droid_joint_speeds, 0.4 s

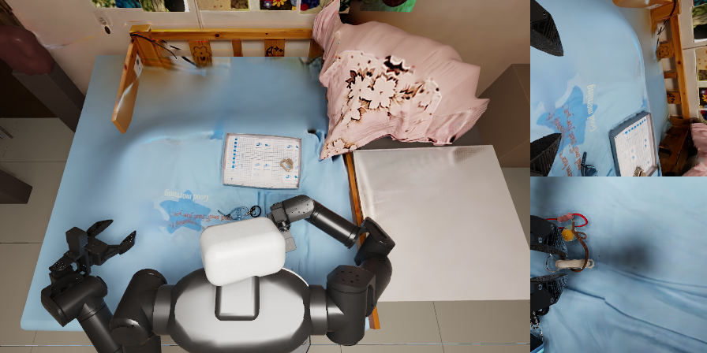R joints -37 -36 62 -102 68 -51 71, 350 -92 58, 20 7 -98, -32 95 0, 24. L joints 32 7 60 -140 2 45 -77, 272 436 279, 76 -34 -56, -39 -92 2, 92. Camera -1 -46 1320, 40 -1 -91, 0 -100 1

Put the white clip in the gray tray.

[0.00, 0.02, 0.02, 0.05, 0.06, 0.00, -0.06, 0.74, 0.00, 0.00, 0.00, 0.00, 0.00, 0.00, 0.00, 0.00]
